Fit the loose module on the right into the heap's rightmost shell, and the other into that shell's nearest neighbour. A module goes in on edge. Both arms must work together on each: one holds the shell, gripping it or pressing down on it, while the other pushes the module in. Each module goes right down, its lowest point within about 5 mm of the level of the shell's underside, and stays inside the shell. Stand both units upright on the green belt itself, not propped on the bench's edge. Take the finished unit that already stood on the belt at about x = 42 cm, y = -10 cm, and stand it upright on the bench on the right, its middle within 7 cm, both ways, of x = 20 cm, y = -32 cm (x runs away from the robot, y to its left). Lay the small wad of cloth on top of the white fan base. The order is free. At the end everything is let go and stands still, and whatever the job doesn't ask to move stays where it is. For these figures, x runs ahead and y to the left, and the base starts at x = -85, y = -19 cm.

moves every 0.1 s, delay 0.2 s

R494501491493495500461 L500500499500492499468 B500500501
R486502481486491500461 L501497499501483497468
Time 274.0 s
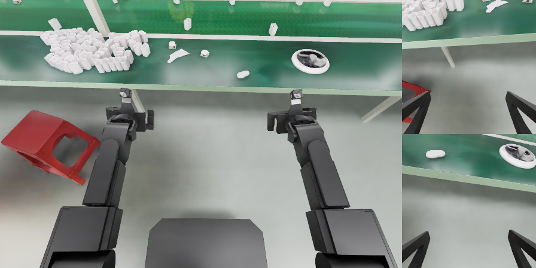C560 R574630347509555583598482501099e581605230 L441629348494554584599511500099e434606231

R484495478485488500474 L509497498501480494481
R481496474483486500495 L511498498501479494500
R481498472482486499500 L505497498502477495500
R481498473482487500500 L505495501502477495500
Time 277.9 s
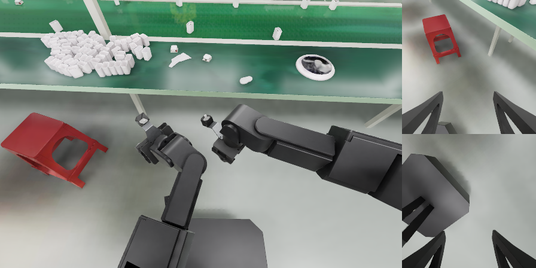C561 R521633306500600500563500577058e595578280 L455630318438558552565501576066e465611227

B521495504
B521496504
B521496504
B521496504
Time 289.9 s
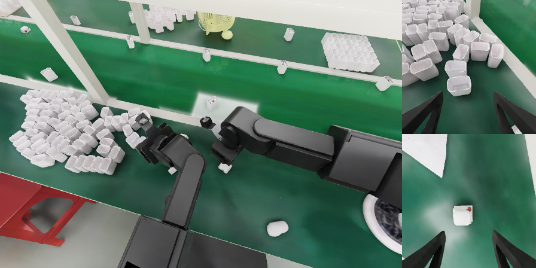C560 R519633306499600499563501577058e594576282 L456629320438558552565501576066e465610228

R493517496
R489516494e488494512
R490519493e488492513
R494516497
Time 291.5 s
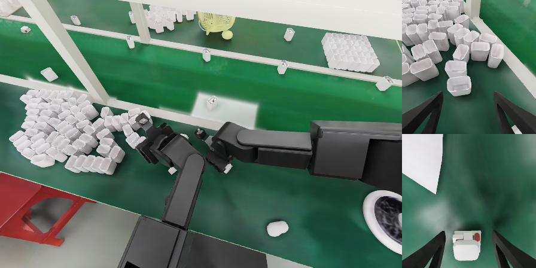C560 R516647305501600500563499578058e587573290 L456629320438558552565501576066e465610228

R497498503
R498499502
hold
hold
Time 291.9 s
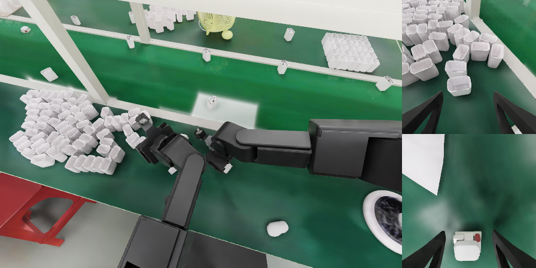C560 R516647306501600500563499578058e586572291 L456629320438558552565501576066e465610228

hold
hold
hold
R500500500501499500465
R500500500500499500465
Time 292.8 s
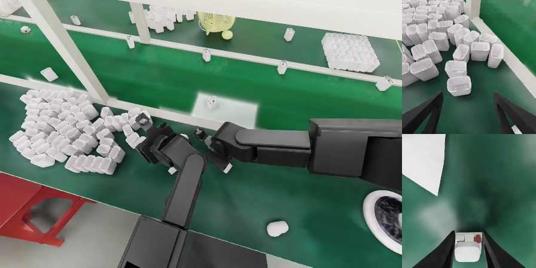C560 R516647306501600500563499578034e586571291 L456629320438558552565501576066e465610228

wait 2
R500485499
R500470499
R501457503502497504490 Le485501508
R507452507503497507490 Le482501510
R513462507505495514490e539472499 L500497506501502502500
R511471506507491520490e546476489 L501498503
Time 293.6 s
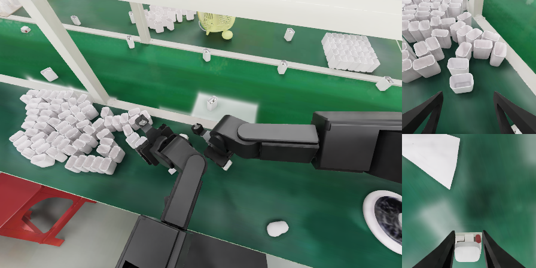C560 R515637306499600501562499579034e589567292 L455629319438559552564501577066e463610229

R517476505507489520490 L502501499
R517479504507491521490 L502502499
R519479505507492521490 L502501499e490500507
R519480504506491521490 L502501500e490500507
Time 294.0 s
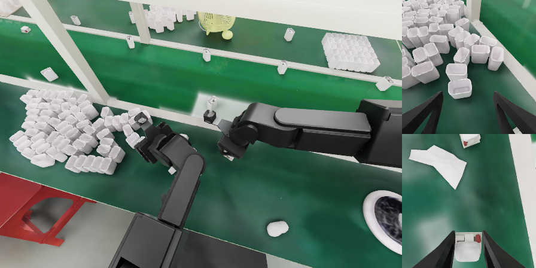C560 R518625309471595509548506588034e605558288 L455628320437557553565501576066e460610230

R520481505506492520490 L499499503
R521482508506492520490 L496502499
R523484511506493519490 L497502498
R525486514507494518490 L497502499
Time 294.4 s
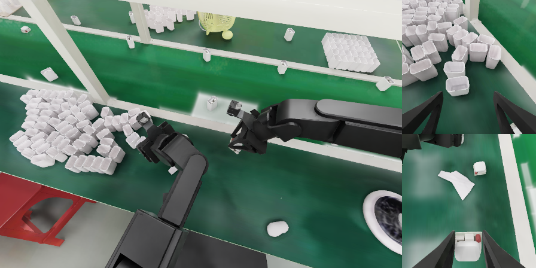C560 R521615309438578510528510595034e619551280 L456628320438558553565500576066e459610232

R524485515507494518490 L493504499500496501500
R524485514507493519490e511499485 L491507499500492500500
R524485515507493519490e508503488 L488509500500489500500
R524487515506495519490 L487510500500488500500
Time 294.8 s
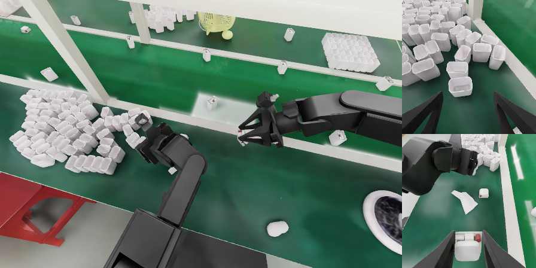C560 R525605312416553505509506599034e625547274 L454629319436557551562501578066e459610233

R518500507502498509490 L496507501500493499500
R511508505 L503503501
R505506499 L505501500
R504505497 L505501499
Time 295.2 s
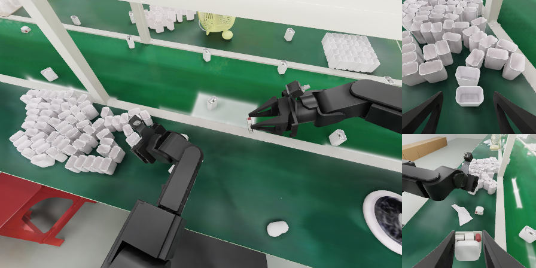C560 R531599316406534500499497600034e626547272 L449632320429556543552501585066e459609236

R503505497 L505500499e508500498
R503505497 L505500499
R503504498 L503500499
R503502500
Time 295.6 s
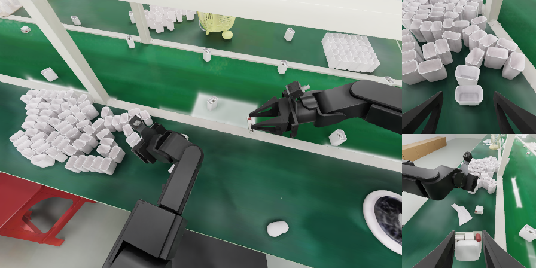C560 R531599316406534501500498600034e626548272 L449632320429557543552501585066e460609236

R503501500
R502501500
hold
hold
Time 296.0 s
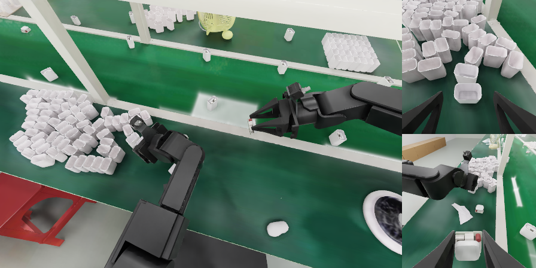C560 R532600316406534501501499600034e626548271 L450632320430557542552500586066e461609236

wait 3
L499510501
L498518501499501500500
L498515499
L496515499
L495516501e506500497
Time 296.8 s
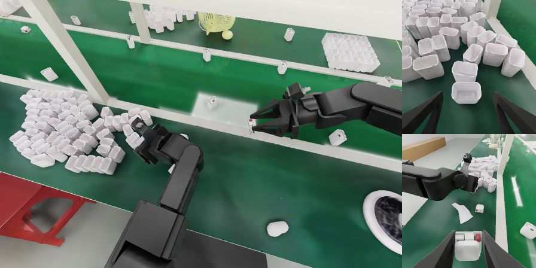C560 R532600316406535501501499600034e627548271 L450635320430557543552500585066e461609236

L494516500e505500497
L499513497
L500510499
L499510500
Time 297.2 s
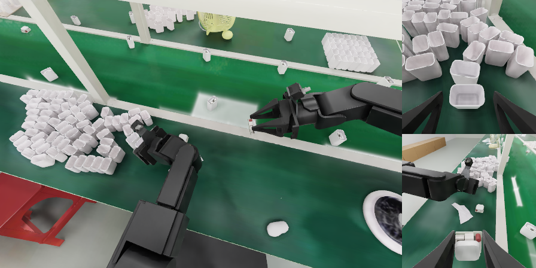C560 R532600316406535501501499600034e627548271 L448639321430556543552500585066e462609235

L500512499
L500512499
L500512499
L499510498
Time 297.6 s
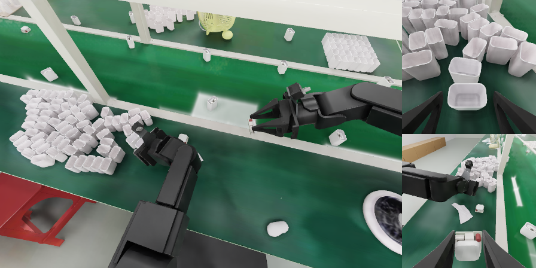C560 R532600316406535501501499600034e627548271 L447642321429556543552500585066e463609235

L501507498
L502505499e496500503
L502505499e496500503
L501502501
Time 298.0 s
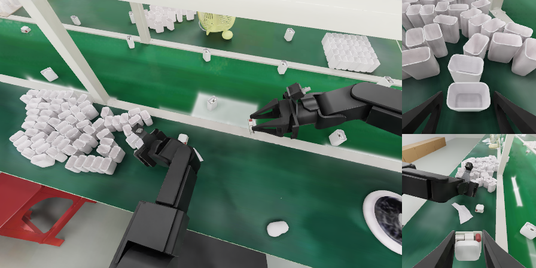C560 R532600316406535501501499600034e627548271 L447644321430557543552500585066e463609235

hold
hold
hold
L498500501
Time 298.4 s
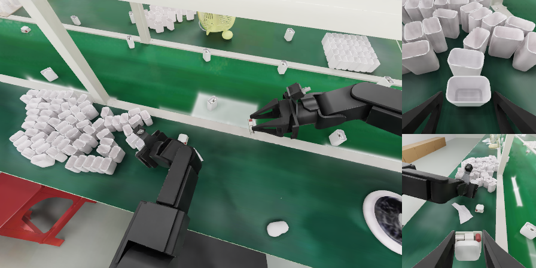C560 R532600316406535501501499600034e627548271 L448645321430558542552501585066e463609235

hold
hold
hold
hold
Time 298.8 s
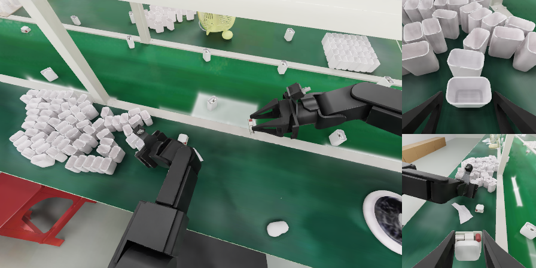C560 R532600316406535501501499600034e627548271 L447645321430557543553501585066e462609235

hold
L498499502
L496499503
L496499502
L498499501
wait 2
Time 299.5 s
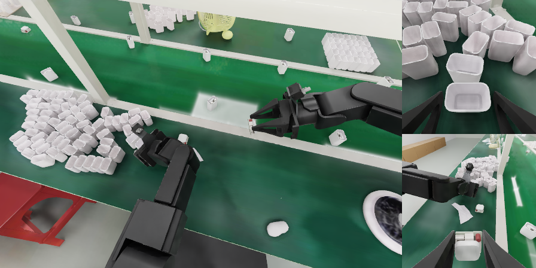C560 R532600316406535501501499600034e627548271 L446645322430557543553501585066e461609236

hold
L500500500500499500464
L500500500500499500464
L500500500500500500477
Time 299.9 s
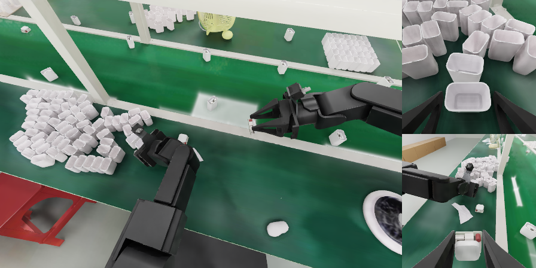C560 R532600316406535501501499600034e627548271 L446645322430557543552501585059e461609236

L501501500500500500489
L500501499500500500489
L501501499500500500489
hold
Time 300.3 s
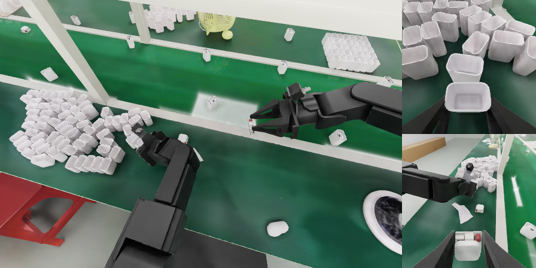C560 R532600316406535501501499600034e627548271 L446645322430557542552501585042e461609236

hold
L505486496
L510470493
L517466499503510500490
L517470502505518501490
L513480497505523502490e476503469
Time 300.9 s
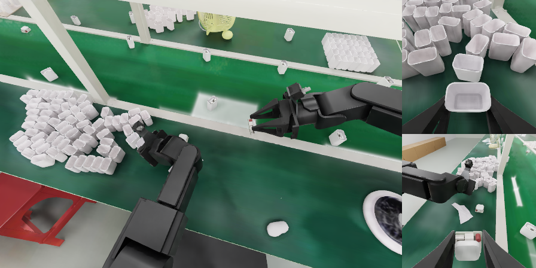C560 R532600316406535501501499600034e627548271 L449639320431559542553502585042e459609236

L514491492503527501490e469502463
L513492490503527500490
L513487495505528502490
L515486497505528501490
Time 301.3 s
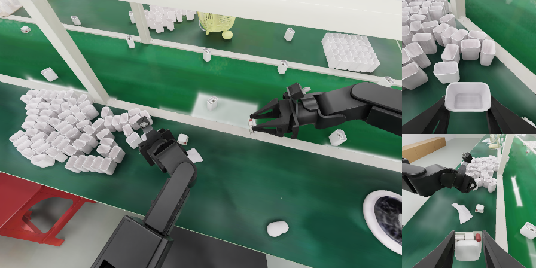C560 R532600316406535501501499600034e627548271 L456632322446556563575500566042e451610230

L517488495504528501490
L516489494504527502490
L517490494503528501490
L519491494503528501490
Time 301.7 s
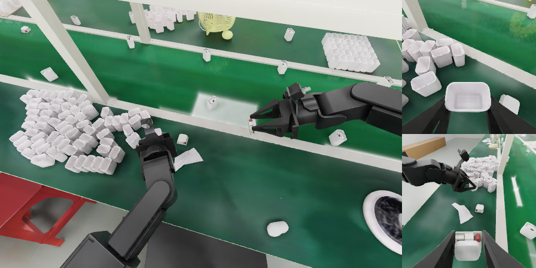C560 R532600316406535501501499600034e627548271 L463628323479551584597499525042e430607224

L517491494504528502490
L520494494504528501490
L520493496504528501490
L522492499504527499490
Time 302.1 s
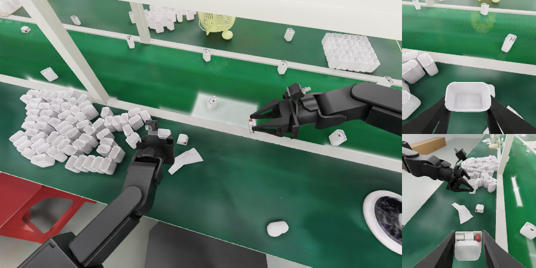C560 R532600316406535501501499600034e627548271 L471627321514548587599499484042e413600225

L522490502505527497490e475482522
L524496500504527497490
L520503500503526499490
L521506500503526499490
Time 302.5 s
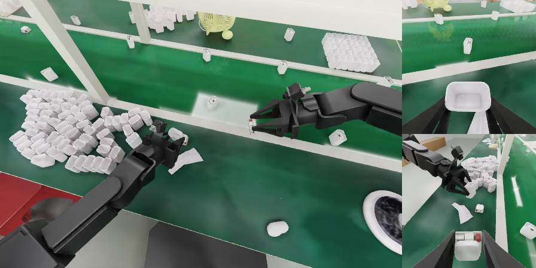C560 R532600316406535501501499600034e627548271 L483623319551541576584496445042e402593232

L521506502503526499490
R486500500 L522508501502526499490
R472500500500501500490 L521507502503526499490
R458499496 L522508502503526498490
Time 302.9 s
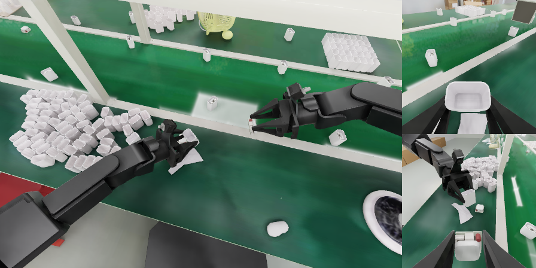C560 R532601316406535502501499600034e626549272 L494623317580534550554496416042e398587245

R451499491499497503490 L523509502503525499490
R455500491499497502490 L528508502502526498490
R460502492 L530506500502527498490
R464504492 L517506505501514500490
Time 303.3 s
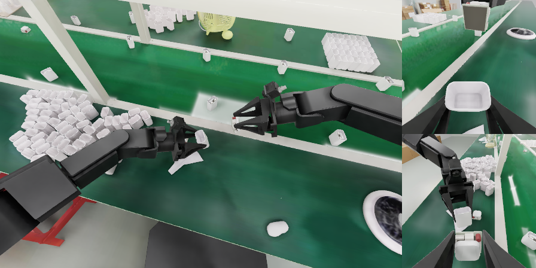C560 R519601318407536504504498600034e621553276 L503624315595528516517499401042e402583263

R465505492e479520508 L505505506
R475507493e484517504 L500504498
R484506496 L499505497
R493508502 L500504496
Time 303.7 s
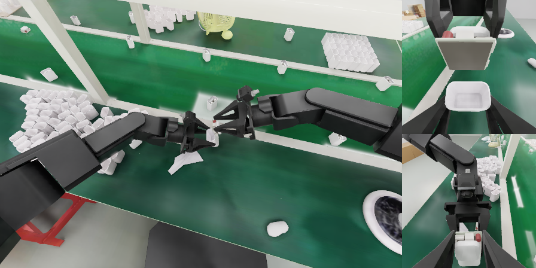C560 R506604316406535502502499600034e614559280 L510624317597526499499501400042e410581274

R494509503 L500504496
R493506499 L500503496
R495504498 L500502497
R497501499 L500502497
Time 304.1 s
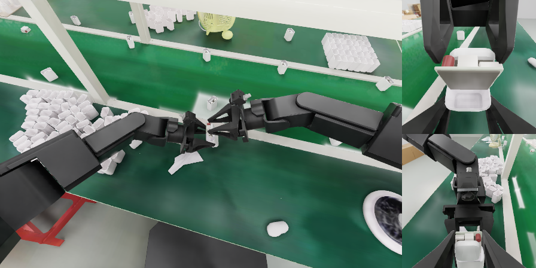C560 R503606317406535502502499600034e611562281 L510625317596526499499501400042e410581274

R497501499 L500502498
R497501498 L500502498
R497501498
R498500499
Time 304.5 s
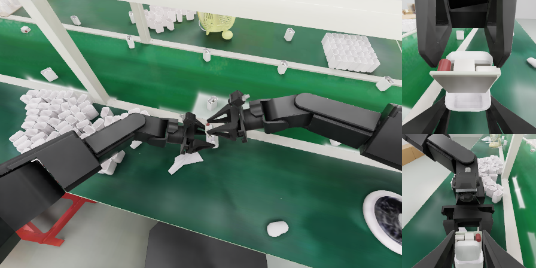C560 R503607317406535502502500600034e610562281 L510625316596526499499501400042e410581274

hold
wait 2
R496503498
R493507497
R495510496
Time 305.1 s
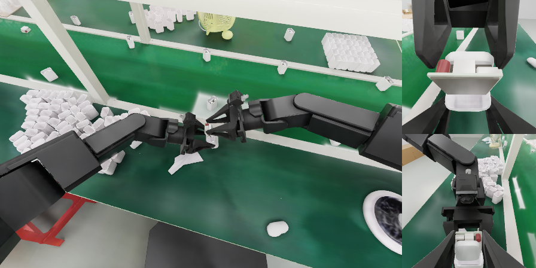C560 R502607317406535502502499600034e610563281 L510625316596526499499500400042e410581274

R501512497
R504508500
R503504500
R502502499
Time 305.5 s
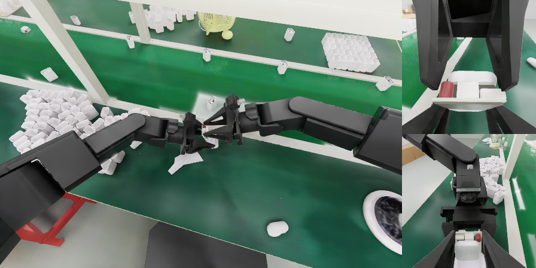C560 R501609316406534502502499600034e608564282 L510625316596526499499500400042e410581274

R502502499
R502502499
R502502499
R501502499
R501502500
R502501500
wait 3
R501501500
R503503500
R504505500
R505507501
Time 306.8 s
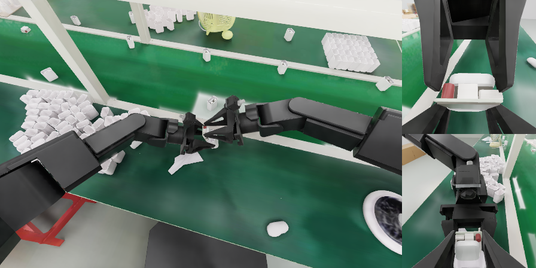C560 R501610316406534502502499600034e608564281 L510625316596526499499500400042e410581274

R505508501
R506509502
R506509502
R506511502
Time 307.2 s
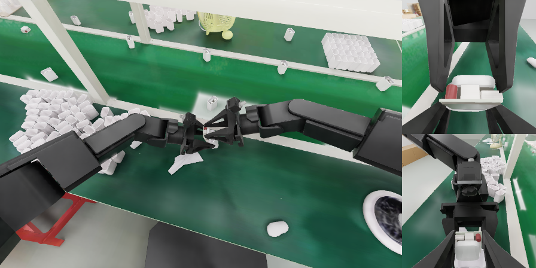C560 R502611316406533502501499600034e608565281 L510625316596526499499500400042e410581274

R507514502
R506511501
R503504501
R501500502
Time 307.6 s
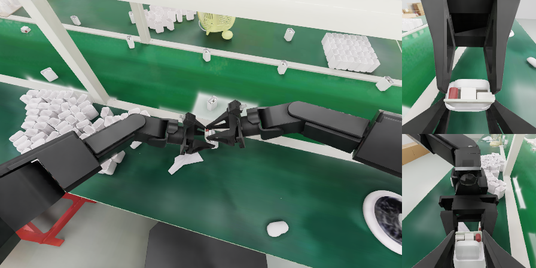C560 R503614316406534502502499600034e608565281 L509625316596527499499500400042e410581274

R501500502
R501500502
R501500502
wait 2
R501500501500501500521
R501499501500501500521
R501499500500500500516
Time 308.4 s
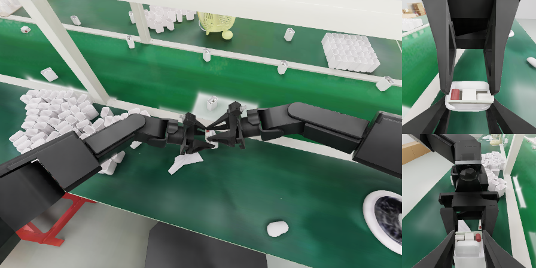C560 R503615316406535502502499600036e608566281 L509625316596527499499500400042e410581274

hold
hold
hold
hold
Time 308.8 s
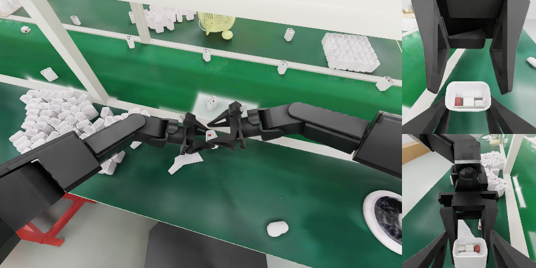C560 R504615316406535502502499600053e609565280 L509625316596527499499500400042e410581274

R511495500
R522490500
R520492502487508498500
R509494504475515496500
R501498500473516495500 L498501500500500506490
R500501494470516496500 L497501500500500512490
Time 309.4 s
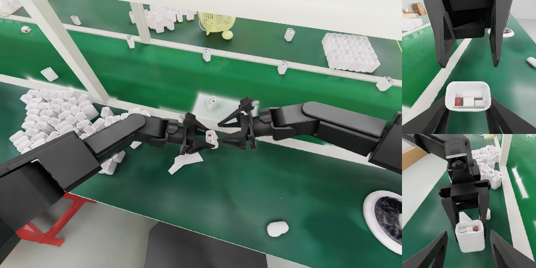C560 R511614317408538506512515598053e614563278 L510625316596527499499500400042e410581274

R504506491468516495500 L496497499501501514490
R503506493468517495500e504508488 L496494500502501515490
R501503493469516495500e502510489 L496492502502501515490
R500501493468517496500 L497492501502502515490
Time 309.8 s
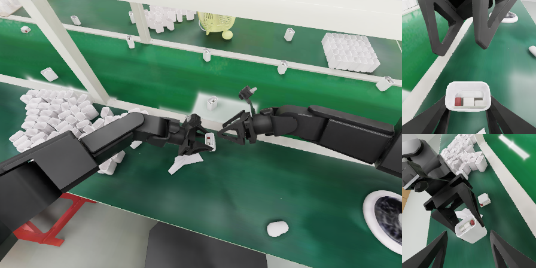C560 R513615319413548511537549579053e615563276 L508629315591541499500498400042e409580274

R498499496469517496500 L499493501502502508490
R496498497470517497500 L501493501
R494498497475514497500 L498497501
R489496497480511499500 L498498501
